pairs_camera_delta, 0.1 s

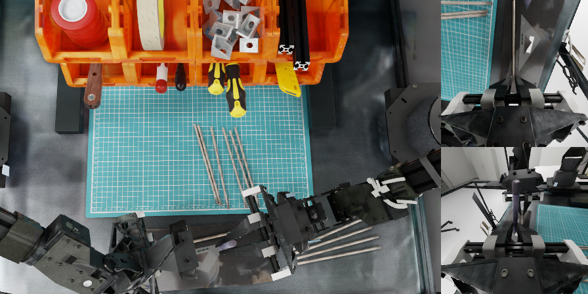R 9 169 675, -92 36 15, -32 -92 23, 7. L -126 195 736, 19 10 98, 24 96 -15, 3. Camera 791, 5 -19 -98

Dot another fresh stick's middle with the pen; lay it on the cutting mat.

R: position x=+30 y=+5 z=-5 rotation rx=+1.6 ry=+2.2 rz=+1.0 grip=-7 | L: position x=+9 y=-1 z=-18 rotation rx=-0.9 ry=+1.3 rz=-2.1 grip=-3
